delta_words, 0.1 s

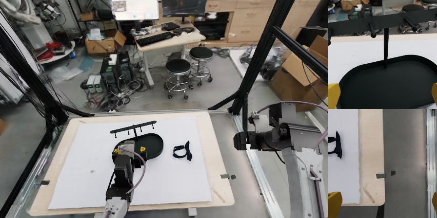R 320 564 329, -2 89 46, 100 2 1, 94. L -182 700 379, -7 35 93, 100 4 6, 94. Camera 894, -2 74 67, 100 3 0

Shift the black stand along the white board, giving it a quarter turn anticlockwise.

L right 2 down 12 away 13 tipaway 5 ccw 1
